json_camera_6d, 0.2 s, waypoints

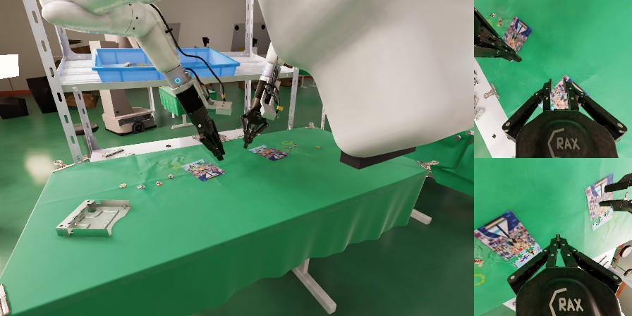R 34 -49 935, -31 91 26, -91 -21 -35, 0. L -55 -11 824, 41 76 50, -13 59 -80, 30. Camera 381, 0 -92 -40
{"right": {"position": [0.034, -0.049, 0.935], "rotation": [0.266, 0.349, -0.899, -0.911, -0.213, -0.352], "gripper": 0.000}, "left": {"position": [-0.055, -0.011, 0.824], "rotation": [0.905, -0.261, -0.335, -0.126, 0.589, -0.798], "gripper": 0.030}}

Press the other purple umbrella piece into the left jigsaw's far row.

{"right": {"position": [0.022, -0.039, 0.918], "rotation": [0.200, 0.310, -0.930, -0.909, -0.295, -0.294], "gripper": 0.000}, "left": {"position": [-0.082, -0.008, 0.814], "rotation": [0.924, -0.236, -0.300, -0.117, 0.572, -0.812], "gripper": 0.030}}
